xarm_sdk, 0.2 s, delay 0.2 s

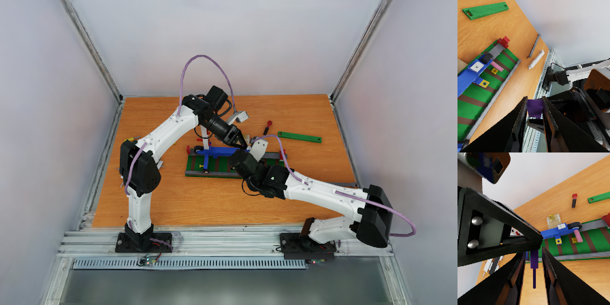R 263 -54 223, 84 20 -51, -8 -88 -47, 23. L 289 -58 239, -26 -75 -60, -66 -32 68, 21. Camera -173 -9 944, 52 0 -85, 0 -100 0
right.set_servo_cartesian([263.0, -54.2, 222.6, -137.1, -46.3, -39.0])
right.set_gripper_position(214)
left.set_servo_cartesian([288.7, -58.3, 238.7, 131.5, -24.4, -38.8])
left.set_gripper_position(193)

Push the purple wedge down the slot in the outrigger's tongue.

right.set_servo_cartesian([247.4, -63.0, 227.1, -138.8, -46.6, -39.1])
right.set_gripper_position(222)
left.set_servo_cartesian([288.6, -58.2, 238.8, 131.4, -24.5, -38.8])
left.set_gripper_position(92)
